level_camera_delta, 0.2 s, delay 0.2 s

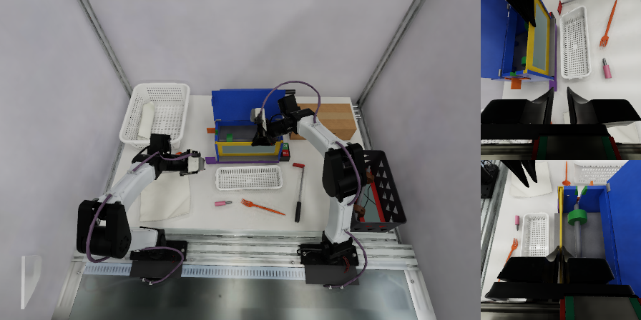R 48 811 559, -88 48 -1, -1 0 100, 4. L -146 823 465, 84 48 24, 2 41 -91, 26. Camera 960, 0 86 51, 100 0 0

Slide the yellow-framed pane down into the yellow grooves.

R502505500500500499498 L502500498499500501499
